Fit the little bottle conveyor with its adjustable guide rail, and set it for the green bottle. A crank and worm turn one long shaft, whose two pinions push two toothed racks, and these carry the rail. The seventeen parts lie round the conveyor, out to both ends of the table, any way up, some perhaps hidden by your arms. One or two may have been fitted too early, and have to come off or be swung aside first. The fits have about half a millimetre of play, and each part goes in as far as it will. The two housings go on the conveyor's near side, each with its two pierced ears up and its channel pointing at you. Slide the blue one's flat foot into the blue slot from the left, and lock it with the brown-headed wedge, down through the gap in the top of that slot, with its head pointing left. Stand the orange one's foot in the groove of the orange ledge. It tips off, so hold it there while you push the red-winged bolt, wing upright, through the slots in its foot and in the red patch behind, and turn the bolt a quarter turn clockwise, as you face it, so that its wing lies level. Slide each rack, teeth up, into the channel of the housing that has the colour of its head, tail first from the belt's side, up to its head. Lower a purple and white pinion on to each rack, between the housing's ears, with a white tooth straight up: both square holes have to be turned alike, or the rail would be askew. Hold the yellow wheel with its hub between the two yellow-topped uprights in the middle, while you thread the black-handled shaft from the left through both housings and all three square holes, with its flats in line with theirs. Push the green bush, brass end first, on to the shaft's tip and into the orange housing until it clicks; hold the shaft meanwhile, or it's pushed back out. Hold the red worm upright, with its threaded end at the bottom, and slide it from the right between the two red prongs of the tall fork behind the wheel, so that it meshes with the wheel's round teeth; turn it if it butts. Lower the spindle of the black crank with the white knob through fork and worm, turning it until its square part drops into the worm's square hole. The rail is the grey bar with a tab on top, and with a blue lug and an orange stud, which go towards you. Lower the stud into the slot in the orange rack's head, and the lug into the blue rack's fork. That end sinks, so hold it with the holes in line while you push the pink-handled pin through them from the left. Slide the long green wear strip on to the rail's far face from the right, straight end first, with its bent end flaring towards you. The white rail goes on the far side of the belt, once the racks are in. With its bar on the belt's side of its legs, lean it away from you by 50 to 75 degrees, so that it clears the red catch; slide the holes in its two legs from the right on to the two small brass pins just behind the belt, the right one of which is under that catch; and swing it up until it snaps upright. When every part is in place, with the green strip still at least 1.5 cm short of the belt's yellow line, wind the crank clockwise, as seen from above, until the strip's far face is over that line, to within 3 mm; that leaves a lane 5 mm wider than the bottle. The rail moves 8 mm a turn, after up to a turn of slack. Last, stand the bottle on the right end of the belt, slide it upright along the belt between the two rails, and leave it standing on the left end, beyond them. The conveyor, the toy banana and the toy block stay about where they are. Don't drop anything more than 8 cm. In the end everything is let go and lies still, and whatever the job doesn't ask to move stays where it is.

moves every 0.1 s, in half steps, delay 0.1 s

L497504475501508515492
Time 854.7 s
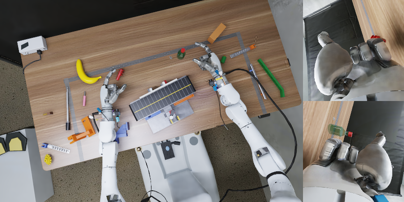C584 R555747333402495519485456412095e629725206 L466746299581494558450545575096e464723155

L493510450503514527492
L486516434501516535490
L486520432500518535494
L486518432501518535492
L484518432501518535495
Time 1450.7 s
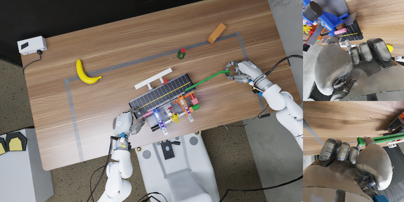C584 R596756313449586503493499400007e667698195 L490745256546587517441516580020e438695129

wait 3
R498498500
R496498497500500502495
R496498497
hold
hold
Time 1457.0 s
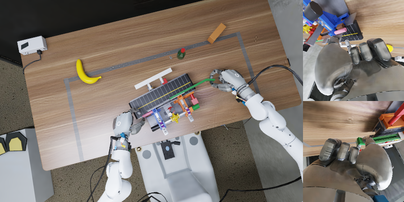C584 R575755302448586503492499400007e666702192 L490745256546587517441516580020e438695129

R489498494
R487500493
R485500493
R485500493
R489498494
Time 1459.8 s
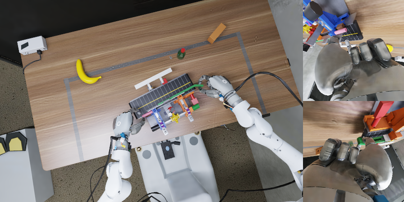C584 R562755295448586503493499400007e662707193 L490745256546587517441516580020e438695129

R472500485
R472500485
R476500487
R478500488
R481502490
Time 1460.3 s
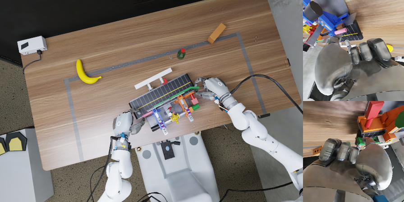C584 R556755292448586503492499400007e660709193 L490745256546587517441516580020e438695129

R489502494
R491500494
R489500494
R485500491
R487502493
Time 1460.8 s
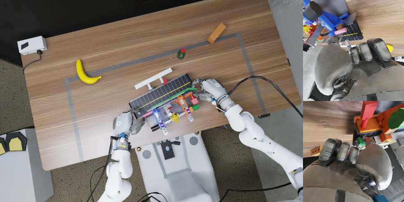C584 R553755291448586503492499400007e659711193 L490745256546587517441516580020e438695129

R493502497
R496500497
hold
hold
hold
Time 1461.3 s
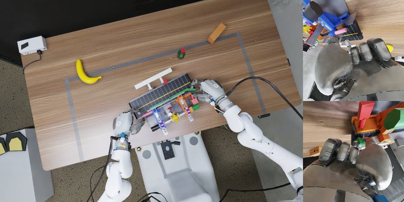C584 R552755290448586503493499400007e658711194 L490745256546587517441516580020e438695129

hold
R494502497
R489502494
R485502491
R485500491
R489500494
R489502494
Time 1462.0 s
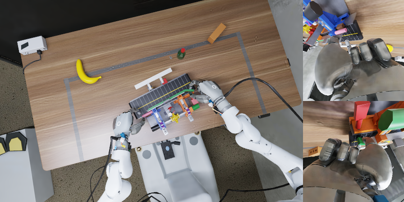C584 R549755289448586503492499400007e657712194 L490745256546587517441516580020e438695129

R489502494
R491500494
R493500495
R495500495
R495500495
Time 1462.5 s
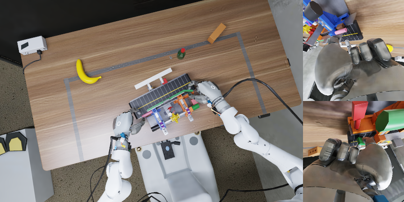C584 R548755288449586503492499400007e656713194 L490745256546587517441516580020e438695129

R495500495
R495500495
R495500495
R495500495
R494500497
R494500497
R496500497
R497502495
R497502495
R497500495
R498500498
R498500500
R498500500500500500524
R498500500500500500524
R498500500500500500517
R507502507
R509502508
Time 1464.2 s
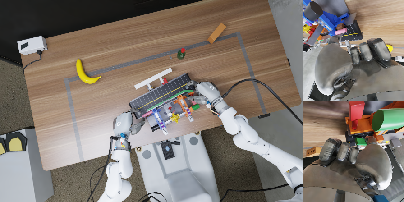C584 R547755287448585503493499400026e656713194 L490745256546587517441516580020e438695129

R509502508
R509502508
R515492507
R521482506
R533466508
R539456507
R531470508
